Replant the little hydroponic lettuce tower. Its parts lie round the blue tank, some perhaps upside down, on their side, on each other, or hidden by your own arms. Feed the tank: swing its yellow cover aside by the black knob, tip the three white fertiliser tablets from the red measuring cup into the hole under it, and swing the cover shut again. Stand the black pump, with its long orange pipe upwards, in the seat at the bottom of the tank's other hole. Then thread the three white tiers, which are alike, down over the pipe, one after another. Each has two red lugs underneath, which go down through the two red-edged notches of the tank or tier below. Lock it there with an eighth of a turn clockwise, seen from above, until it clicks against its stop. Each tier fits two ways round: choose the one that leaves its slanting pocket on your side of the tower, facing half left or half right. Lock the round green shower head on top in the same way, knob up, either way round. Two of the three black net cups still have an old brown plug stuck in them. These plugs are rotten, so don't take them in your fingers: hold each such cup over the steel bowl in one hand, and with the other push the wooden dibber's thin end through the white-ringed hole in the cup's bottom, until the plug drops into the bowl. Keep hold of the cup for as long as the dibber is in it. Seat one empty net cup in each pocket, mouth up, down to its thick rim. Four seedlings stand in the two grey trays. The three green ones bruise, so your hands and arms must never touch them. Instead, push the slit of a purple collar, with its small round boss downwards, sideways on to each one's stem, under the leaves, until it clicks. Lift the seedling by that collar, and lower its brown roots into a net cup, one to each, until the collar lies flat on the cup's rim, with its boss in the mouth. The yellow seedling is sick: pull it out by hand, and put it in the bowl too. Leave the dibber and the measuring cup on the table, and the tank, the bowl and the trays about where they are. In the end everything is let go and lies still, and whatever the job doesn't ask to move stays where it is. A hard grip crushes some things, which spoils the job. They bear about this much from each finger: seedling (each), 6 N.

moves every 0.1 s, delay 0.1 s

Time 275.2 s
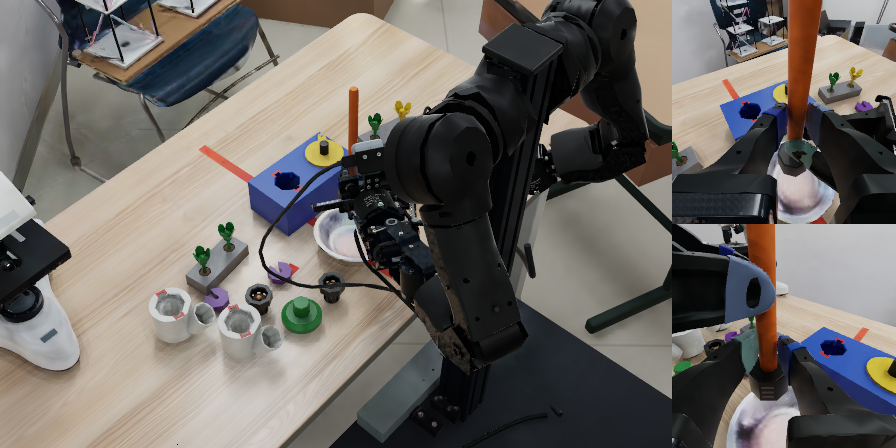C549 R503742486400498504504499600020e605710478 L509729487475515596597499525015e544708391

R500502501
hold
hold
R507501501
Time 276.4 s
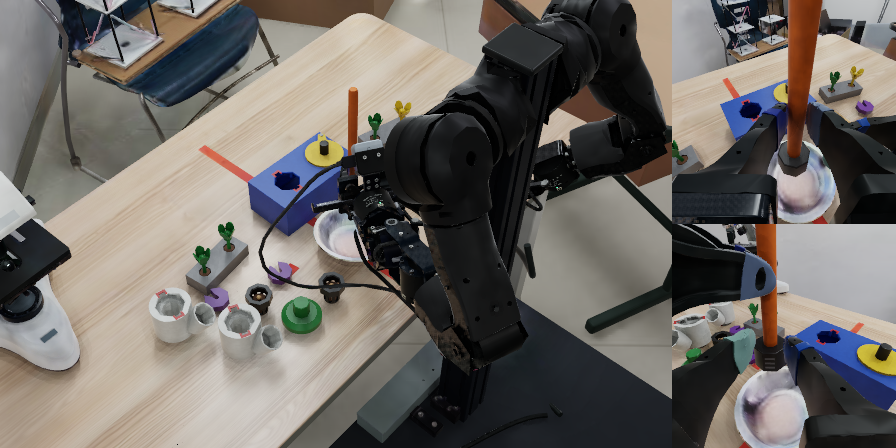C549 R512742486400497503503499600024e611707479 L509729487475515596597499526015e544708391

R509500501
R509500501
R508500501
R507500501
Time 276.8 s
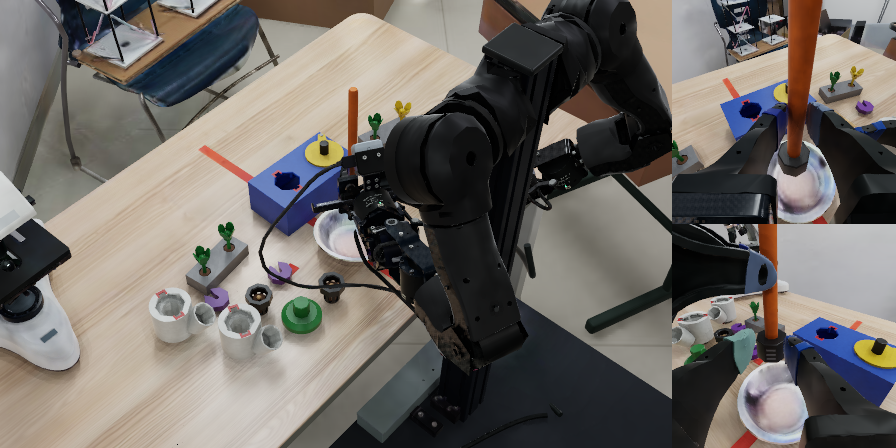C549 R515742487400497503504499600024e613705479 L509729487475515596597499526015e544708391

R504500500
R502500501
hold
hold
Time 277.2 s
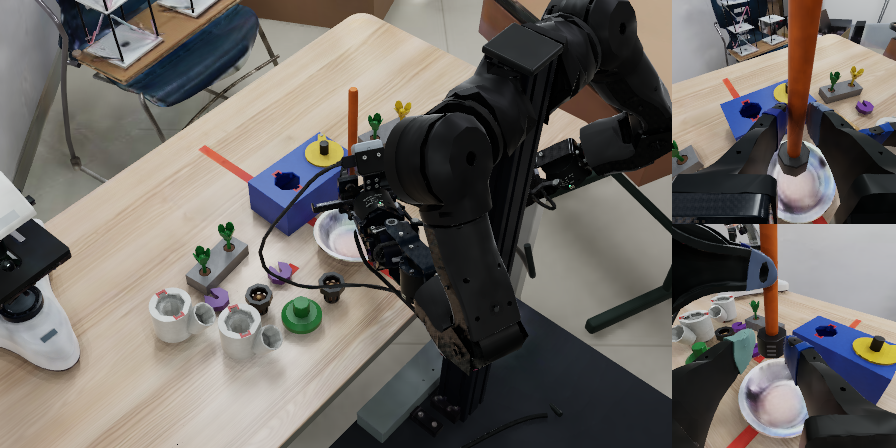C549 R516742486400497504504499600024e614704480 L509729487475515596597499526015e544708392

R508495513500501502516 L489501510
R516490524500500504516 L478502520500499499490
R519488530501499504510 L471501525
R512493519 L480501517
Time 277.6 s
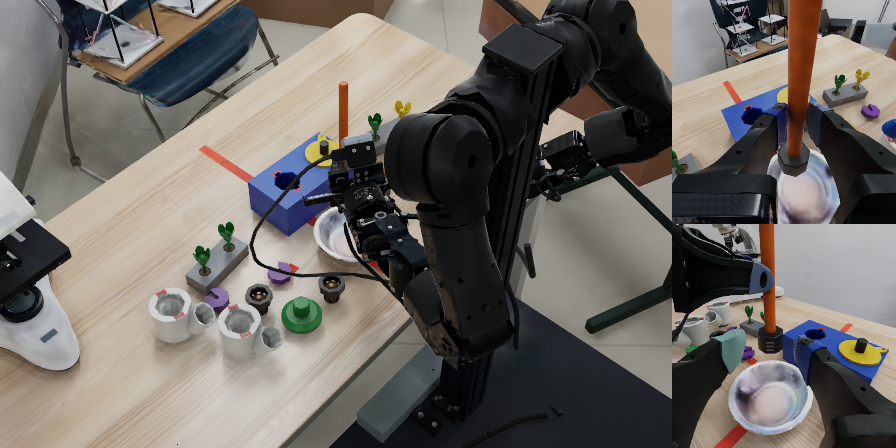C549 R520739493400493504504500600040e616703482 L504730492475516596597499525015e541711396

R512492520500499503517 L480502516
R515489524499499505517 L477503521e476509519
R519488532501500505510 L470501525499498500490e471509524
R512493521 L481500517
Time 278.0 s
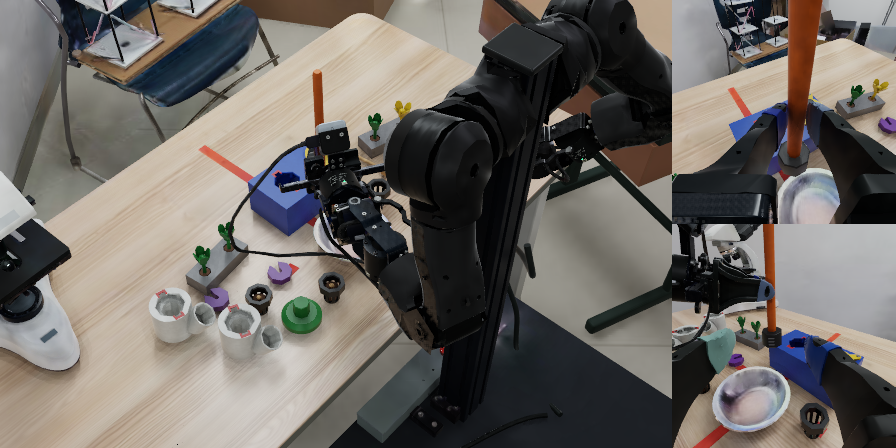C549 R525734501401487503503500600056e618699487 L495730500474516595596498526015e534715404

R512493521501500502517 L482503517
R515489525500499504517 L478504521
R517488530501499505509 L474501524
R511492522501500503500 L482501517
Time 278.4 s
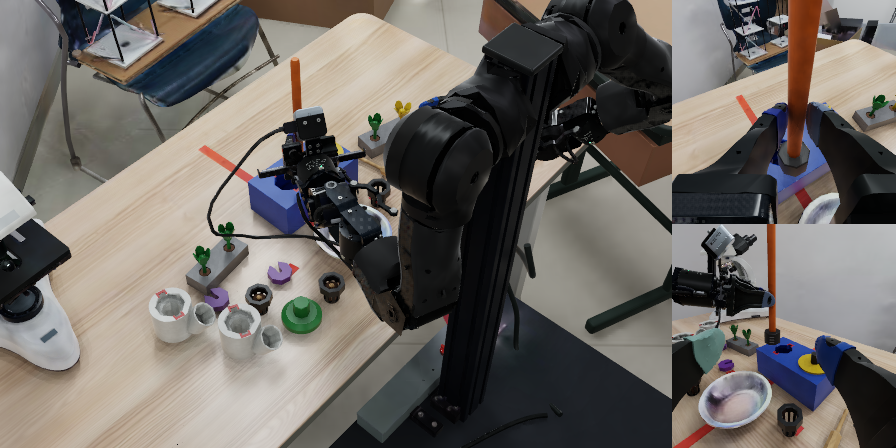C549 R531730510402481502502501600073e619696491 L487731507474516595596499527015e526717411

R509494518501500502517 L490505509e485499507
R509493516500499503517 L496507504e488499501
R509494517501500502510 L498508503
R507495514 L498506503
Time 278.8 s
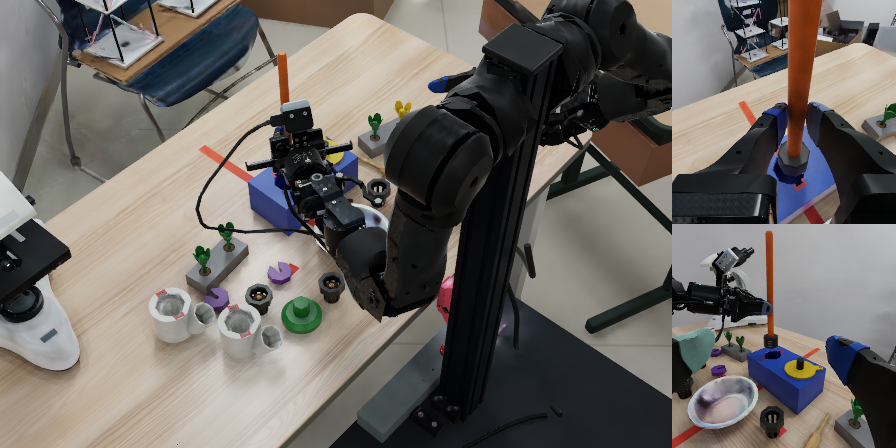C549 R535727517403477501501500600089e619695495 L483732511474516595596499527015e521717415

R505496511500500501500 L498505502
R504497509 L498504502
R504498508500500501500 L499504502
R504497508501500502500 L499502502e493499499
